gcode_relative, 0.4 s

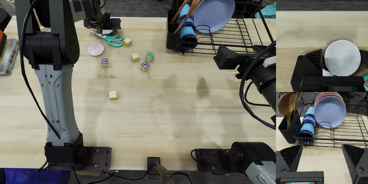R 309 -244 221, 97 1 -25, 1 -100 0, 92. L 625 233 17, 61 -2 -79, -2 -100 1, 89. Camera 20 56 526, 41 1 -91, 2 -100 0

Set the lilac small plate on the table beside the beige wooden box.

T1 G91 G1 X0.0 Y0.0 Z0.0 A0.0 B0.0 C0.0 S92.4
T2 G91 G1 X0.0 Y-0.2 Z0.7 A0.0 B-0.2 C0.0 S80.7
